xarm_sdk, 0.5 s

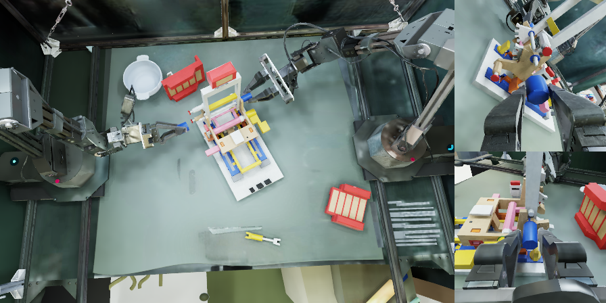R 153 -52 108, -38 86 -35, 91 41 2, 18. L 70 136 106, 23 -96 -14, -51 -24 83, 26. Camera -204 20 861, 26 -1 -97, -6 -100 -1
right.set_servo_cartesian([153.2, -52.2, 108.2, 176.9, -69.5, 117.4])
right.set_gripper_position(240)
left.set_servo_cartesian([70.2, 136.3, 105.7, 99.5, -33.0, 8.5])
left.set_gripper_position(346)

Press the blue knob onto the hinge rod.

right.set_servo_cartesian([153.2, -52.0, 108.4, 176.9, -69.6, 117.3])
right.set_gripper_position(0)
left.set_servo_cartesian([75.2, 121.3, 108.6, 98.8, -33.3, 7.7])
left.set_gripper_position(0)
